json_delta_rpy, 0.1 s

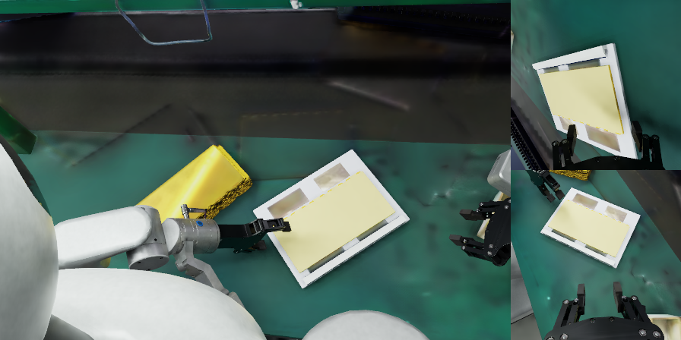R 250 -368 205, 28 65 -71, 92 -40 0, 35. L 265 -63 56, 27 -63 -73, -29 67 -68, 69. Camera 20 -201 873, 41 20 -89, 11 -98 -17

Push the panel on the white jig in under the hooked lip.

{"right": {"grip": 0.50}, "left": {"position": {"x": 10.2, "y": -9.2, "z": 2.6}, "rotation": {"roll": 0.7, "pitch": 0.4, "yaw": 0.7}, "grip": 0.99}}
